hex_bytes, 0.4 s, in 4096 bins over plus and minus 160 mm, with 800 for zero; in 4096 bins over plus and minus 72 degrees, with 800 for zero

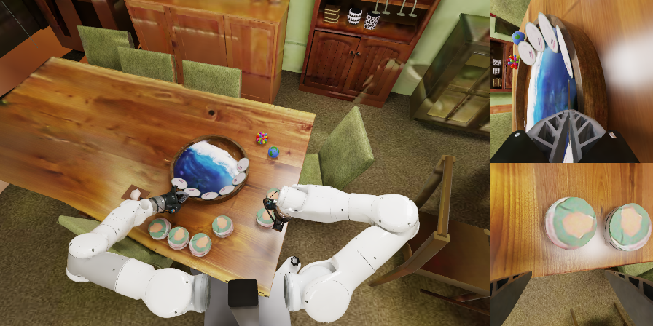R 132 1130 462, -5 98 19, 38 -15 91, 81. L -309 1189 610, 61 57 56, -26 80 -54, 0. Camera 1259, -2 83 56, 100 2 0

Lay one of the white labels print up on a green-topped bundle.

8008008008008008000009BD81A4DF86268C7D1FFF
